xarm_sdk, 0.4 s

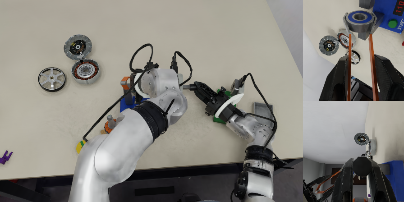R 399 -191 103, 88 47 0, 0 0 -100, 19. L 400 -13 183, 58 21 -79, -81 20 -55, 30. Camera 60 31 687, 48 -12 -87, -25 -97 0
right.set_servo_cartesian([399.2, -190.5, 103.1, -90.0, 0.0, -61.7])
right.set_gripper_position(196)
left.set_servo_cartesian([400.4, -13.3, 183.4, -145.2, 16.7, -92.5])
left.set_gripper_position(308)

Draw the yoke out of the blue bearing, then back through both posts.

right.set_servo_cartesian([399.2, -190.4, 103.1, -90.0, 0.0, -61.7])
right.set_gripper_position(157)
left.set_servo_cartesian([384.7, 1.4, 218.4, -147.6, 7.9, -92.6])
left.set_gripper_position(0)
